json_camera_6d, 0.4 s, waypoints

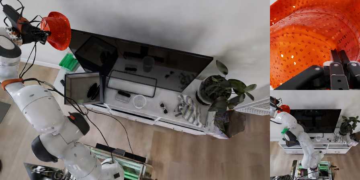R -478 -313 797, 38 -41 83, 74 67 -1, 4. Camera 1329, 0 -31 -95
{"arm": {"position": [-0.478, -0.313, 0.797], "rotation": [0.555, -0.619, -0.556, 0.741, 0.672, -0.008], "gripper": 0.004}}

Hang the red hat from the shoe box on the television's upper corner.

{"arm": {"position": [-0.472, -0.315, 0.810], "rotation": [0.552, -0.602, -0.577, 0.737, 0.675, 0.001], "gripper": 0.000}}
